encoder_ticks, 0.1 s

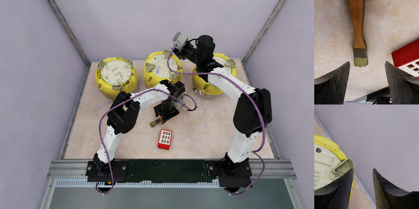R joints 21 109 90 16 -23 -37, 537 -47 319, 71 70 -4, 59 -57 57, 30. L joints -47 128 103 -69 2 10, 260 29 44, -8 3 -100, -84 -54 5, 55. Camera -109 19 852, 50 3 -87, 1 -100 -4
2291,3285,3073,2232,1785,1632,30,1511,3506,3226,1258,2065,2165,55

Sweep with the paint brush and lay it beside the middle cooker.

2291,3285,3073,2232,1785,1632,30,1510,3516,3234,1256,2032,2178,55
